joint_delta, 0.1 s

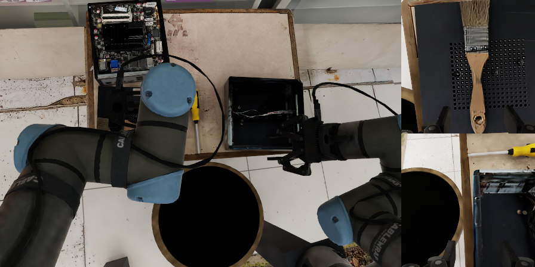R joints -82 -91 -149 -17 122 -65, 350 -250 54, 14 56 -82, 97 -24 0, 52. L joints -110 -110 -110 -51 96 -93, 470 25 45, 3 13 -99, 96 -29 -1, 62. Camera 358 23 730, 10 -15 -98, -24 -96 13

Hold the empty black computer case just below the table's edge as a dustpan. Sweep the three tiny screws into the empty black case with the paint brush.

R502524507470500502536 L500508507485500500525
